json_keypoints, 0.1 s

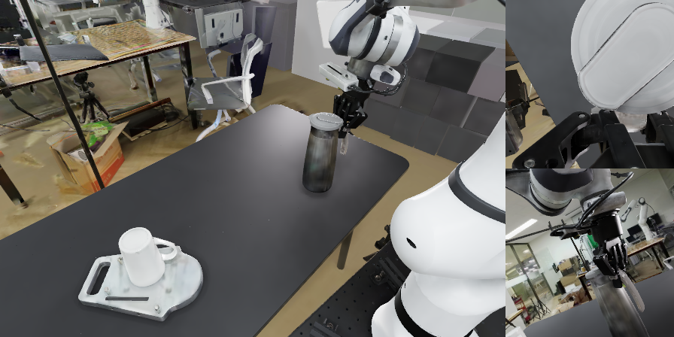R 421 -263 222, 5 21 -98, 92 -38 -3, 26. Camera 5 398 687, 60 -49 -63, -63 -78 0
{"arm": {"points": [414.4, -287.9, 339.3, 399.5, -254.4, 222.8, 441.7, -271.8, 221.3]}}

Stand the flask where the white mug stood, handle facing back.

{"arm": {"points": [388.2, -320.1, 346.9, 401.3, -294.2, 230.1, 415.2, -308.7, 230.1]}}
